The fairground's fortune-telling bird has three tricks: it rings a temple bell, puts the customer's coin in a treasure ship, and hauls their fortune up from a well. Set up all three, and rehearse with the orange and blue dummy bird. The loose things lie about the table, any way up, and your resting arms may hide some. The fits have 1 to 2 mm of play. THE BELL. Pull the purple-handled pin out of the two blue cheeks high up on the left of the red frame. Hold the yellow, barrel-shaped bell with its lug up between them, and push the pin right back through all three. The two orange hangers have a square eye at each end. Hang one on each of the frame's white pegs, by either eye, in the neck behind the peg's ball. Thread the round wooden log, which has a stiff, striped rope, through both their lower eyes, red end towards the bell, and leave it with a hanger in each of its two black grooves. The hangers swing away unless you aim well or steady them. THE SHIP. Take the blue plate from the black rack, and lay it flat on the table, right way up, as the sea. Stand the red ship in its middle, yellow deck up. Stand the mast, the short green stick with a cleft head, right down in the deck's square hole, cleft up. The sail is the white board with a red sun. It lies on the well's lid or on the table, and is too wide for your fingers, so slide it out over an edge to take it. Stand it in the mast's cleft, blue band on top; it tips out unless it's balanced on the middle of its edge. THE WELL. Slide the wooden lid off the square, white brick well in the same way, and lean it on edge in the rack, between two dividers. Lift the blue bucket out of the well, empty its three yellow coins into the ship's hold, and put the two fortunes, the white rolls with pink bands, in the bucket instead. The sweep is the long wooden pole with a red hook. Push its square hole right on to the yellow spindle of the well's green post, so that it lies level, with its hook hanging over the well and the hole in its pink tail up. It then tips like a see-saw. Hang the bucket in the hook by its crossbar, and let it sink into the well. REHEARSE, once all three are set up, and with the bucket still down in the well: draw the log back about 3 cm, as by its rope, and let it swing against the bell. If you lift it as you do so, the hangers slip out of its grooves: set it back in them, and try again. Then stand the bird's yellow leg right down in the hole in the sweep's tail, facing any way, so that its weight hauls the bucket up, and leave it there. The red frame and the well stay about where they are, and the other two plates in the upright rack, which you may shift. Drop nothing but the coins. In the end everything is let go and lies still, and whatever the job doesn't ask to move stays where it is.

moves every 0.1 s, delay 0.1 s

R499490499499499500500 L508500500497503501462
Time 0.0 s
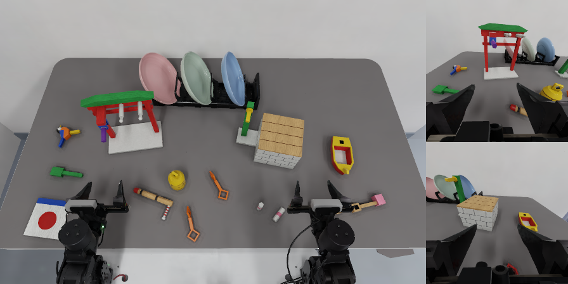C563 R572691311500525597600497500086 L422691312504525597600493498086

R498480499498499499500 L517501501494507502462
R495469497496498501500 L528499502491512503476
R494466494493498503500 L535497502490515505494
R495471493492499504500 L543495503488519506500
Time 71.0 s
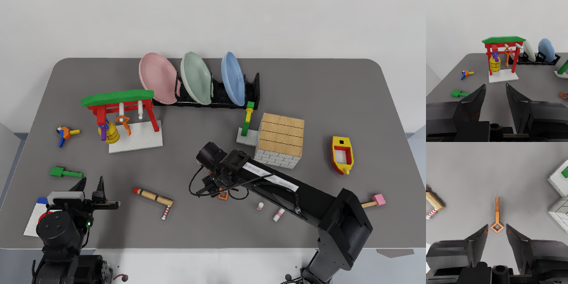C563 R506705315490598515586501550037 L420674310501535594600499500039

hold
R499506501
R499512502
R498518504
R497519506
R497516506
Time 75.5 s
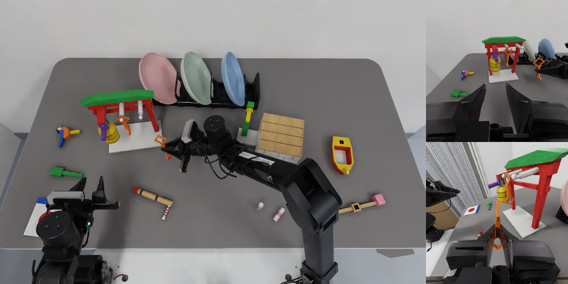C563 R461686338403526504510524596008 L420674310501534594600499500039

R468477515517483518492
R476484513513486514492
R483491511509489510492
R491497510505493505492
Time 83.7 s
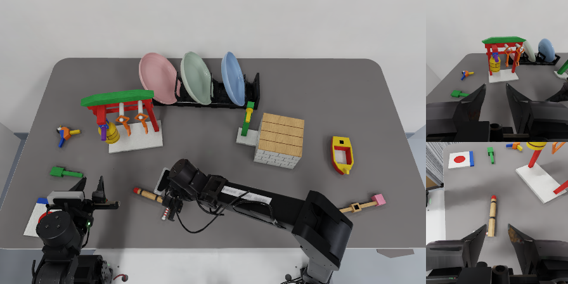C563 R465704306442580517531503595045 L420674310501534594600499500039

R507507485501506486500
R506505493501504492500
R503501499501502497500
R501499503
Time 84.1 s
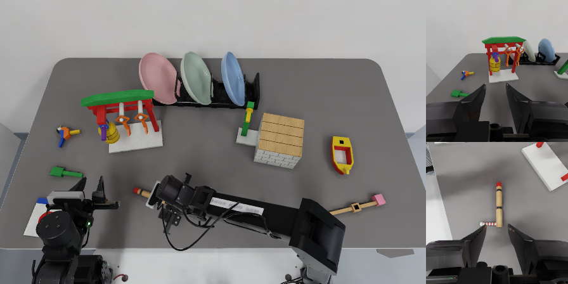C563 R467707300456588520535497593045 L420674310501534594600499500039

R500498503
R500498503
R500499503
R500499502
hold
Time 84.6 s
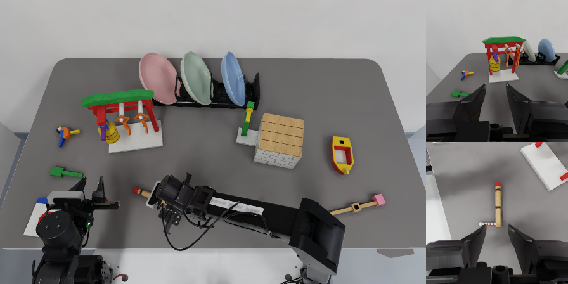C563 R467707300456588520536496593045 L420674310501534594600499500039

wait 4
R498504502
R495510504
R492516506
R491517506501500501500
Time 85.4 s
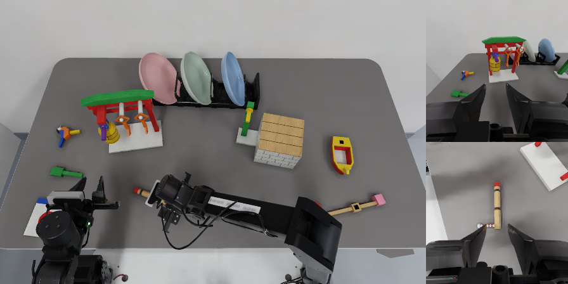C563 R466709302456588521537496593045 L420674310501534594600499500039

R492513505
R493511504
R495511503
R495509503
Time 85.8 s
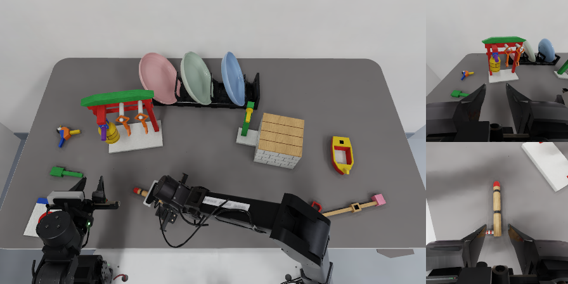C563 R463715303455587522537496593045 L420674310501534594600499500039

R495507503
R496505502
R497506502
R496506502
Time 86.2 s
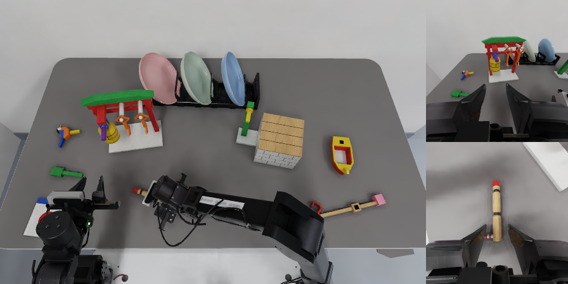C563 R462717304455587522537496593045 L420674310501534594600499500039

R497506501
R498504500
R499502500
R499501500500499500460
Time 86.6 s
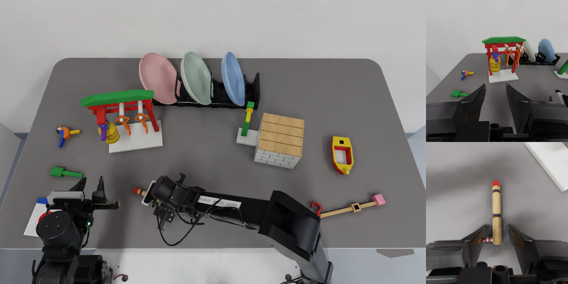C563 R461718305455587522537496593045 L420674310501534594600499500039

R499501499500499500460
R499501500500499500470
R500501500500500500483
R500501499500500500483
